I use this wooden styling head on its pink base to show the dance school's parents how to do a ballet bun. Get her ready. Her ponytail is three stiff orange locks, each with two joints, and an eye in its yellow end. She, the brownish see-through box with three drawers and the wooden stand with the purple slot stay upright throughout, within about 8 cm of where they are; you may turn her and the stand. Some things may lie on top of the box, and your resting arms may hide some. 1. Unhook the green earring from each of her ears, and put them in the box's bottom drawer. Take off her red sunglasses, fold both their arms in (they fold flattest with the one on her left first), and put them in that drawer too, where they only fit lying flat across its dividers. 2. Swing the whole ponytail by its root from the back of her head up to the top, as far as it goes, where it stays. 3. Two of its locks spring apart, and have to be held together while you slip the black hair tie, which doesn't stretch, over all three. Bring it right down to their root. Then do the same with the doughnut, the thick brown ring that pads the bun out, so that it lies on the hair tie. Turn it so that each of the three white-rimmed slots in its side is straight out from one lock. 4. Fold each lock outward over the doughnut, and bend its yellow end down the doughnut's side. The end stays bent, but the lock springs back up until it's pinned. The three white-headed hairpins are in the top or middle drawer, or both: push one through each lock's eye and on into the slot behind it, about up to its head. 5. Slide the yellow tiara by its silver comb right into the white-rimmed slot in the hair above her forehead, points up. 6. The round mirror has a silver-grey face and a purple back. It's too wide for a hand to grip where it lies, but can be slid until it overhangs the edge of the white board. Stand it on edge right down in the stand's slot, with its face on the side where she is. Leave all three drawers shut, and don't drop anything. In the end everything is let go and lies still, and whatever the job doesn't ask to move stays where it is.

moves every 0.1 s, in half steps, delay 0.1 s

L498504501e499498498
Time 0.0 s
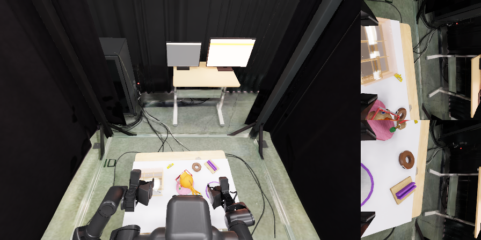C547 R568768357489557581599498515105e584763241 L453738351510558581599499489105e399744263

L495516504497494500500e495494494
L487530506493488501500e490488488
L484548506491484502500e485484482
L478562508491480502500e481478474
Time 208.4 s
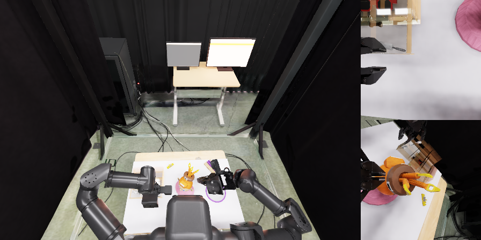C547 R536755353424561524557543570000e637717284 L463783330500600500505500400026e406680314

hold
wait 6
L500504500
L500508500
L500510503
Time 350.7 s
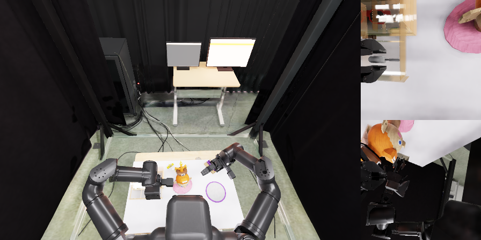C547 R543745359415521452493405471000e611689326 L464786340501600494505494400021e412677319

L494500500
L493500498
hold
hold
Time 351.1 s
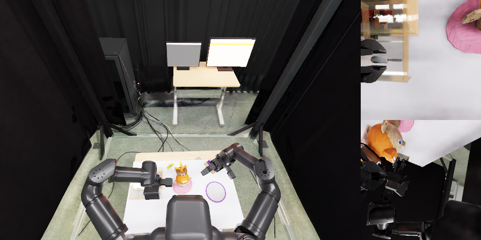C547 R543745359415521452493405471000e611689326 L463786340501600494505494400021e411677318

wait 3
L499500498
L497500500
L497500500500500500479
L498500501500500500479
L498500501500500500488
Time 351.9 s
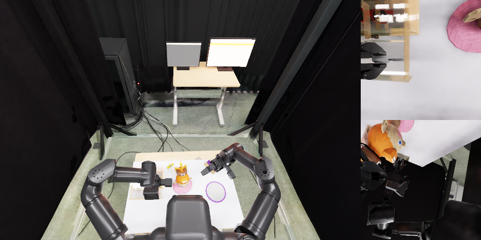C547 R543745359415521452493405471000e611689326 L463786340501600494505494400012e411677318

L498500501500500500490
L498500501501500502490
L501500502500500500490
L500488500
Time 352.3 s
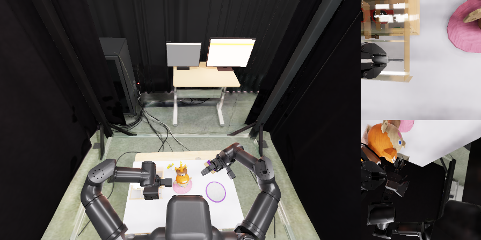C547 R543745359415521452493405471000e611689326 L463786340501600494505494400011e411676318

L500476500
L501470502
L501468502
L500468500
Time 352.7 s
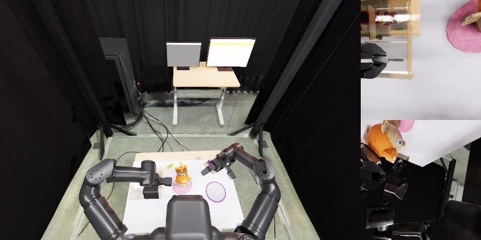C547 R543745359415521452493405471000e611689326 L463782340501600494505493400011e410674316

L500468500
L502470499
L503470500
L502468499
